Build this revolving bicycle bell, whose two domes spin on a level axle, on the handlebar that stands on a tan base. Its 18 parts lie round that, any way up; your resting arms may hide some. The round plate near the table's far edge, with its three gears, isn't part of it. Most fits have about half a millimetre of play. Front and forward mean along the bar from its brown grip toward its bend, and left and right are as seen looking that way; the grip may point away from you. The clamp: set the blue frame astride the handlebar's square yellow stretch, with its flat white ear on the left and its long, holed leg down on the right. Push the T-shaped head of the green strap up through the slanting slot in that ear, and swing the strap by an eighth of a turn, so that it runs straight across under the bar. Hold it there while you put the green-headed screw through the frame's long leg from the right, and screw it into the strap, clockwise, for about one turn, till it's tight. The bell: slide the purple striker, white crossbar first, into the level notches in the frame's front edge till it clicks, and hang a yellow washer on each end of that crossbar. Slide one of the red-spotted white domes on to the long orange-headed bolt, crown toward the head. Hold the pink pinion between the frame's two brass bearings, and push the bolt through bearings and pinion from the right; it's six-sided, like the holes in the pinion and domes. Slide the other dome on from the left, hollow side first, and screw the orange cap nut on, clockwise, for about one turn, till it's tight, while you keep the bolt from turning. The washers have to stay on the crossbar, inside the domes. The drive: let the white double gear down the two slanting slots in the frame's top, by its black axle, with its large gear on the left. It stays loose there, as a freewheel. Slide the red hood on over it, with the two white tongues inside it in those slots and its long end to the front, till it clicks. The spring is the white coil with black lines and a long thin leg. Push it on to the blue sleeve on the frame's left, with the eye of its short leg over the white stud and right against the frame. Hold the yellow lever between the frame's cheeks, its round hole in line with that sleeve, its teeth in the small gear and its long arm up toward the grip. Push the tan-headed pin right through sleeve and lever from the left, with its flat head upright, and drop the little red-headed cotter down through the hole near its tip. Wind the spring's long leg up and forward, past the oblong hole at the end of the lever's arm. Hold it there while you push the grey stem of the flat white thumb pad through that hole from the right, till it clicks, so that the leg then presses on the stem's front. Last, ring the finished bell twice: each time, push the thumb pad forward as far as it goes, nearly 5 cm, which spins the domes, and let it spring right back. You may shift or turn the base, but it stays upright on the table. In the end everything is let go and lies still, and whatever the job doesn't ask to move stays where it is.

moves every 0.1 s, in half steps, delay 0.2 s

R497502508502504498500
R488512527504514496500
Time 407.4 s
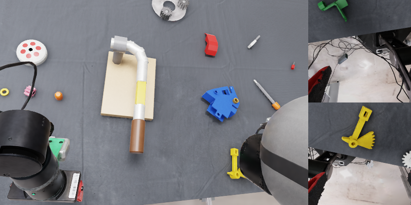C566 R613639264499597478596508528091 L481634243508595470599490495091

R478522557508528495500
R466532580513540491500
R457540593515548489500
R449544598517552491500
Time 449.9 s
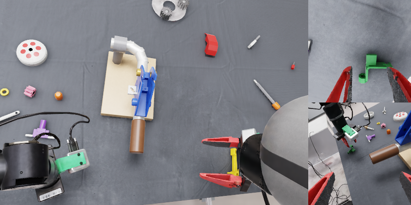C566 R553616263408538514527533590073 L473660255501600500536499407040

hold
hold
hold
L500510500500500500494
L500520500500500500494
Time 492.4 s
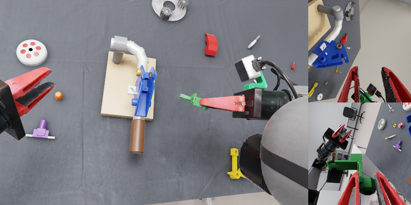C566 R543593285403525504525590535016 L480592291558531575499408539026

R505488512529480486490
R503488512525482488490
R501490508521484490490
R501492508519488489490
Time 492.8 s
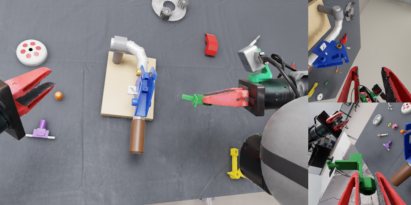C566 R545593287406535496527578556016 L480592291558531575499408539026

R501492508523484488490
R501492508527480486490
R501490508527478486490
R502490506529478486490
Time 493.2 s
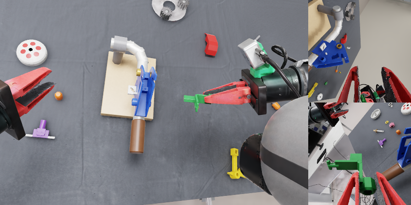C566 R546592288411544491525565571016 L480592291558531575499408539026

R498490506517488491490
R496492504504496498490
R498496502
hold
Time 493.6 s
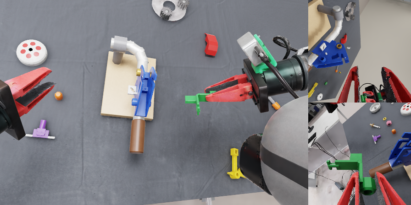C566 R546591288415551488521554581016 L480592291558531575499408539026

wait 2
L502500502502502502500
L506502502507506509500
L512502503515510515500
L518504503524516526500
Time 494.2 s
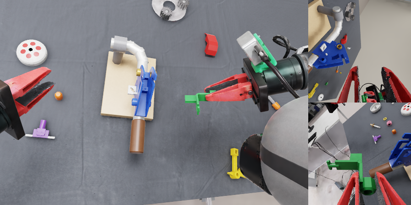C566 R546591288415551488521555581016 L480592291558531575501407538026

L526506502532522532500
L534506501537526537500
L538508501543528543500
L544508499549532546500
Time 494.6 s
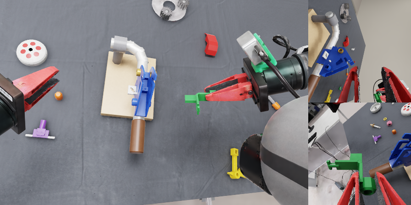C566 R546591288415551488521555581016 L483592292561528574526404514026

L548508498555534548500
L553506494558536550500
L557506490562536551500
L559504488565536547500
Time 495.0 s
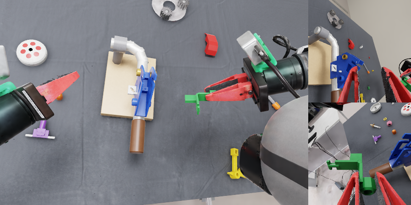C566 R546591288415551488521555581016 L491592293568523570557424469026

L561504483569536547500
L564502479571536545500
L562502475571536541500
L560502472571534539500
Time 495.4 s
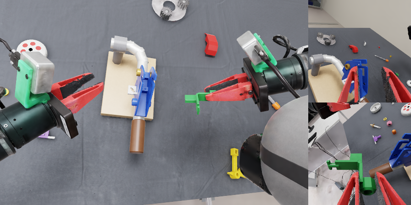C566 R546591288415551488521555581016 L501592291577516562564474427026

L556502474570530535500
L554500472566528529500
L552500470564526527500
L546500471560522523500
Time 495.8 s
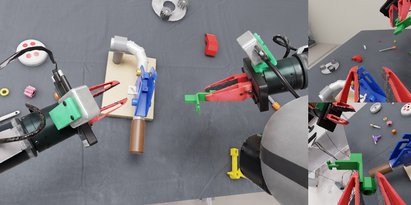C566 R546591288415551488521555581016 L511592286586509551546532417026

L542500471553518518500
L536500473545516515500
L528498476535514511500
L521498484528510506500
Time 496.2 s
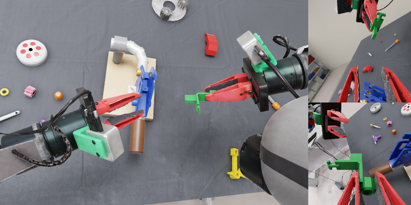C566 R546591288415551488521555581016 L519592282590504543529568433026

L515500489516506503500
L509502493506504500500
L504500494
L504500496
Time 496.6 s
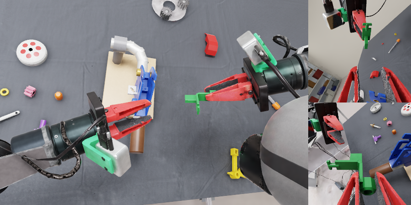C566 R546591288415551488521555581016 L521591280592502539523577441026

L504500496
L504500496
L502502496
hold
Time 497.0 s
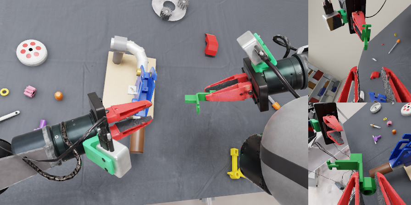C566 R546591288415551488521555581016 L521591280592502538523577441026

hold
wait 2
L512496503
L521492508
L520490503
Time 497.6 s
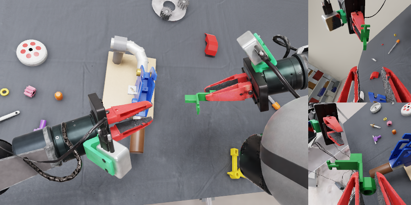C566 R546591288415551488521555581016 L522592279592503538522579442026

L520490505
L523494510
L529492510
L529492508
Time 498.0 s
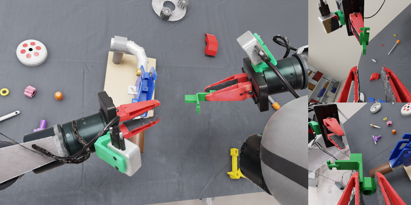C566 R546591288415551488521555581016 L526591281592502538522578441026

L520492505
L516494505
L515496511
L517498511
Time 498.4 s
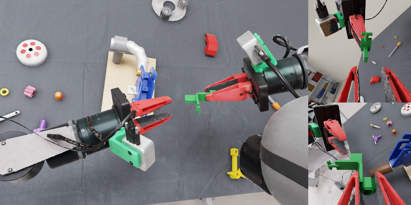C566 R546591288415551488521555581016 L530590282593502538522578441026

L517498509
L515498509
L513498509
L511498509
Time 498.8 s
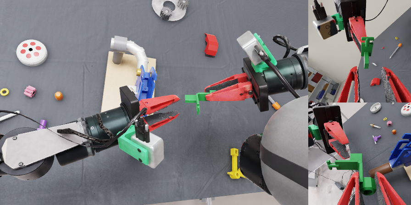C566 R546591288415551488521555581016 L534590283593501537522577441026

L509498509
L509498509
L509498509
L507500509
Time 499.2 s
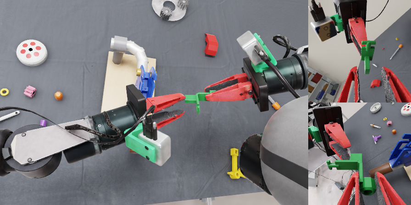C566 R546591288415551488521555581016 L536590283593501537522577441026

L507500509
L505500508
L504498506
L503498508
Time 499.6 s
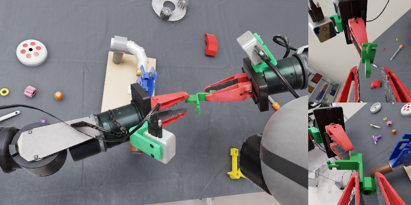C566 R546591288415551488521555581016 L538590284593501537523577441026

L503500508
L503500508
L504500506
L504500506
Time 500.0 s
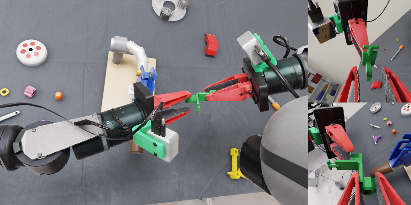C566 R546591288415551488521555581016 L539590285593501537523577441026

L504500506
L504500506
L503500508
L503500508
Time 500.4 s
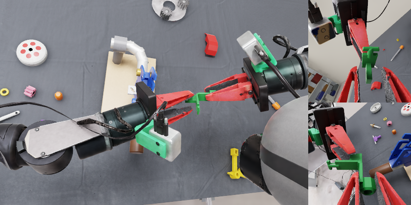C566 R546591288415551488521555581016 L540589285593501537523577441026

L503500508
L504500506
L502500506
L500500506
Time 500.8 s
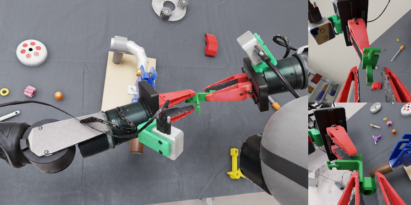C566 R546591288415551488521555581016 L541589285593501537523577441026

L500502506
L500502506
L498500504
L498500504
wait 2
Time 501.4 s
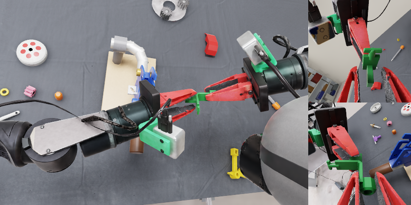C566 R546591288415551488521555581016 L541589286593501537523577441026

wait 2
L500502500
L498504500
L498504500
L498504500
L498504500
L498504500
hold
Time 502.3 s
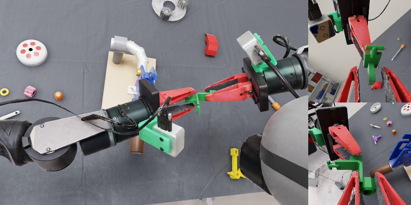C566 R546591288415551488521555581016 L540590287593502538523577441026

hold
hold
hold
hold
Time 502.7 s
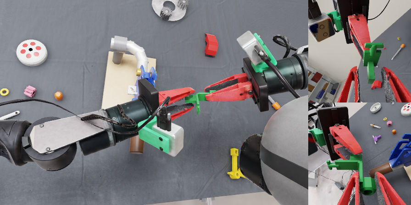C566 R546591288415551488521555581016 L540590287593501538523577441026

hold
L500500500500500498474
L500500500500500498474
L500500500500500500488
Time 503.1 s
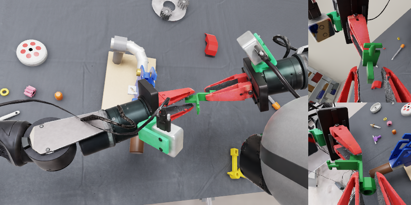C566 R546591288415551488521555581016 L540590287593501538523577441012

L500500500500500500495
L500500500500500500495
L500500500500500500495
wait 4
R500500500500500500514
R498500500500500502510
R498502500500500500507
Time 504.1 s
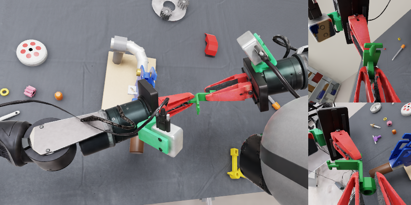C566 R546591288415551488521555581018 L540590287593501538523577441005

R500504500
R510496501
R520488501
R518490501
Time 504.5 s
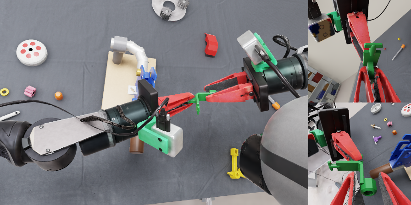C566 R546591288414550487520555581025 L540590287593501538523577441005

R516492505
R512496503
R512496503
R512496501
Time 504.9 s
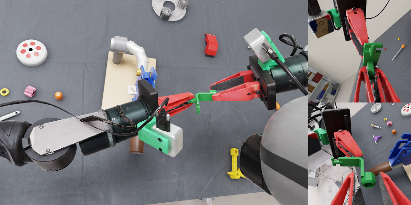C566 R548589289415550488520555581025 L540590287593501538523577441005

R512496501
R510496503
R508496503
R516492503
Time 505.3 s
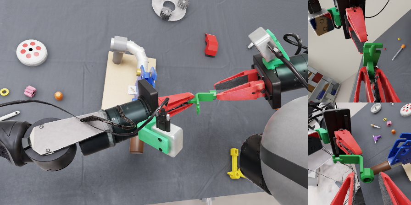C566 R550588289414550488520555581025 L540590287593501538523577441005

R524488504
R518492505
R510496507
R504500502
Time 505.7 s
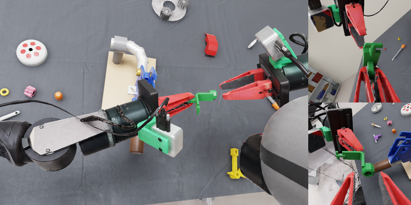C566 R553587289414550488520555581025 L540590287593501538523577441005

hold
hold
R508508503498504498500
R518530507494508494500
R535560515491516485500
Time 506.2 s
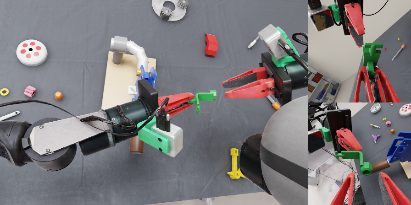C566 R553587290415551488521555581025 L540590287593501538523577441005

R553592518486524479500
R571616515482530475500
R591636513476540468500
R610650508475548462500
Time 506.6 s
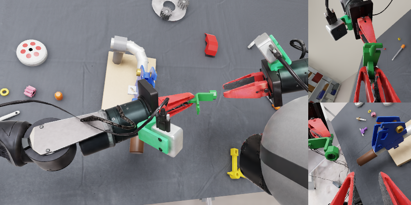C566 R562602294421561497541556572025 L540590287593501538523577441006

R627656497475552460500
R642656484475556458500
R656650474477560456500
R663634460481562454500
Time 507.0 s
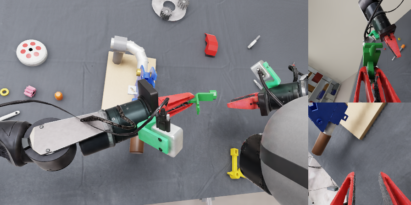C566 R586631297443582512577548542025 L540590287593501538523577441006

R666616448485562455500
R661594442489556459500
R651572439493550461500
R635550440497544464500
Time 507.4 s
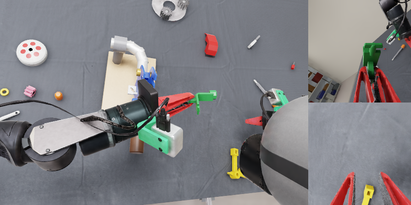C566 R618654292478595522597523500025 L540590287593501538523577441006

R610534446500536472500
R581520456499526480500
R551512468499516486500
R519504483498506494500
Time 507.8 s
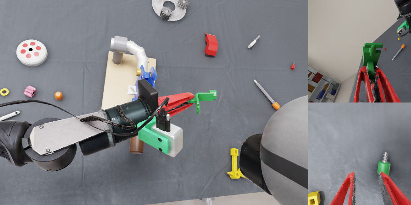C566 R640661283504597525596502474025 L540590287593501538523577441006

R501502490
R498500496
R498500496
R498500496
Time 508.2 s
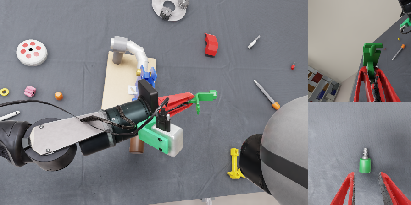C566 R643661282508597525596499471025 L540590287593501538523577441006

R498500496
R498500496
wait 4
R498510502500500500510
R498518502500502500510
R496522504500502502506
R496516506
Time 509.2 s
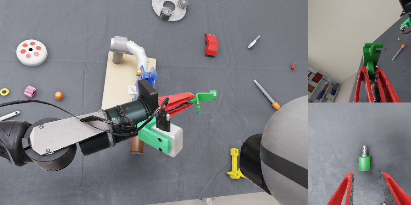C566 R643662281508597524595499470034 L540590287593501538523577441006

R498516506
R497518508502502500500
R498520506
R496518504500502500500
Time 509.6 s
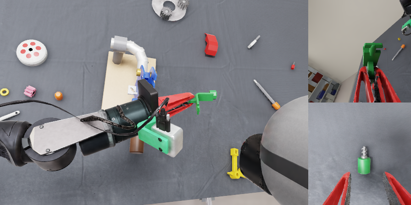C566 R643665281508597524595500469035 L540590287593501538523577441006

R496516506
R495514508
R497514508
R498512506
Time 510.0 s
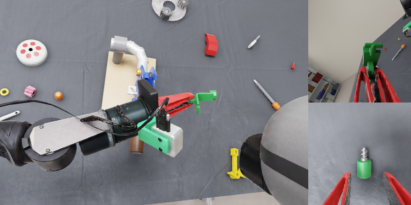C566 R643668281509597523595499468035 L540590287593501538523577441006

R496512506
R496510506
R496510506
R497508508
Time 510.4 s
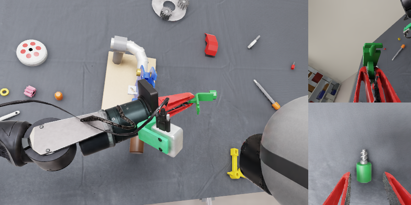C566 R643670281509597523595499468035 L540590287593501538523577441006

R497508508
R495508508
R496508506
R496508506
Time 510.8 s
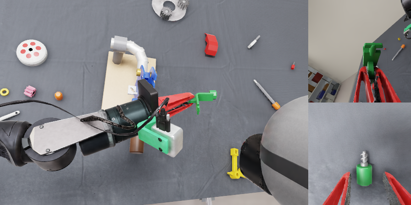C566 R644671282509597523595499468035 L540590287593501538523577441006

R498508506
R497508508
R497508508
R495508508
